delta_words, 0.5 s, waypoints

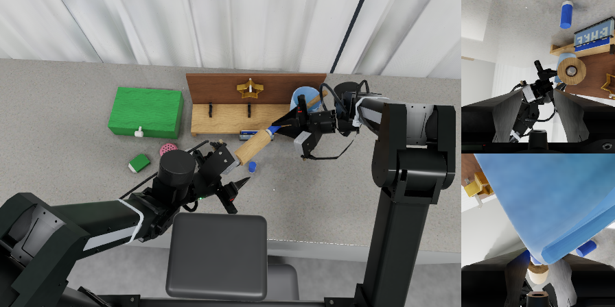R 111 686 350, -93 37 8, 30 86 -42, 20. L 13 640 210, 78 47 41, -51 11 85, 41. Camera 814, -1 93 37, 100 2 0

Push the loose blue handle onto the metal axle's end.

R right 9 up 24 near 24 tipnear 39 cw 13 tipright 4 close 15 L down 34 near 10 tipaway 10 cw 3 tipright 9 close 4
